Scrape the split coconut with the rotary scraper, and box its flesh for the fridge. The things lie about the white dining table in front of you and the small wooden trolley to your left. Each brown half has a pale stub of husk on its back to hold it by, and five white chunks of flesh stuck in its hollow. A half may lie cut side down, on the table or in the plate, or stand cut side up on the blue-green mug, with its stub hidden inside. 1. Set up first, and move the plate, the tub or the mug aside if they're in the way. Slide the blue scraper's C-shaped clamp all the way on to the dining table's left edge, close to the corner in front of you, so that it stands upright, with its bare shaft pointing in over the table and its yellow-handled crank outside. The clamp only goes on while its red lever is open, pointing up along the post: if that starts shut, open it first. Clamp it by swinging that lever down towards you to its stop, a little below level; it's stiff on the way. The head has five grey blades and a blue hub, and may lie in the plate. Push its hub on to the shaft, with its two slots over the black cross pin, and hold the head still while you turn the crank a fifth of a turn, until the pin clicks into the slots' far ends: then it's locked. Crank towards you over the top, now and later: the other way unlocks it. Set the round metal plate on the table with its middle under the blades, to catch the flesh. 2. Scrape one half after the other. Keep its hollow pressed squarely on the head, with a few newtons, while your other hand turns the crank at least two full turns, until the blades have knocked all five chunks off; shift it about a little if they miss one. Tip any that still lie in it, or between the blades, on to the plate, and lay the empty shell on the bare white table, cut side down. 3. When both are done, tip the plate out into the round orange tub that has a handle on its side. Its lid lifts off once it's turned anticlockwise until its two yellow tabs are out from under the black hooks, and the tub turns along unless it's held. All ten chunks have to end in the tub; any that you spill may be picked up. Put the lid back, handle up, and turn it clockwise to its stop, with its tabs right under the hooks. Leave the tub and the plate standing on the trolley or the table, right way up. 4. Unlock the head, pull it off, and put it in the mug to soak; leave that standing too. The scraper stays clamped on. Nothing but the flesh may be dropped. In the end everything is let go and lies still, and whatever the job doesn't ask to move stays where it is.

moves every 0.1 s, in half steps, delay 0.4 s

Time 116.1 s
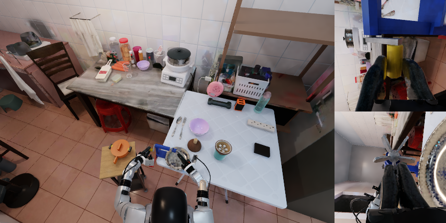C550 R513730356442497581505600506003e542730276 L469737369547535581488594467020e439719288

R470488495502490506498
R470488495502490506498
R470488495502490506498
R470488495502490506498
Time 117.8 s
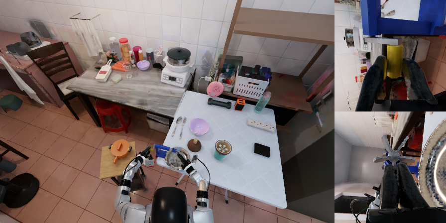C550 R513730356442497582505600507003e542730276 L470738370546534582488594468020e440719288

R473488496501490504498 L526484533
R472488494501490504498 L527476535505504496490
R472488494503490503498 L527470536507504495490
R470488495503490503498 L527466530507504495490
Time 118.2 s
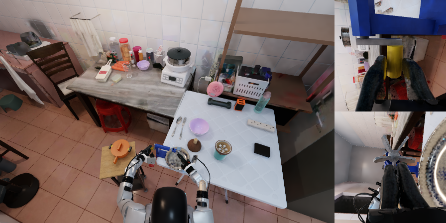C550 R513730356442497582505600507003e542730276 L471740374545537581487593465020e442718293

R470488495503490503498 L527464524507504495490
R479488496501490504498 L515478511509504494490
R486488497501490504498 L505492507510504494490
R493488499501490504498 L501494502510502494490
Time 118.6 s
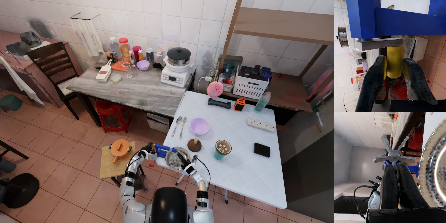C550 R513730356442497582505600507003e542730276 L472740379544539581486592463020e445716298

R500488500502492506498 L499496498507502495490
R498488501502494506498 L504494499
R498488501502496506498 L504496499
R496488501 L504496500
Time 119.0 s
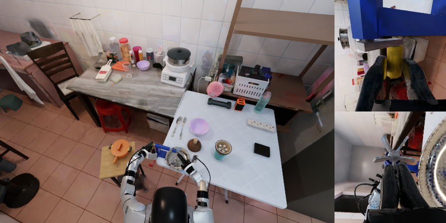C550 R513730356441497581505600507003e542730276 L473740380546537581486593465020e445715299

R496488501 L504496500
R496488501 L504494500
R496488501 L504496500
R496488501 L505494502
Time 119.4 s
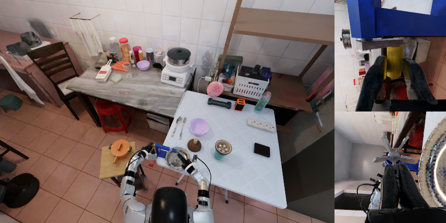C550 R514730356440497580504600506003e543729277 L473740379547536581487593466020e445715299

R496488500 L505494502
R496488500 L505494502
R496488501 L505494502
R496488500 L505494502
R496490500 L505496502
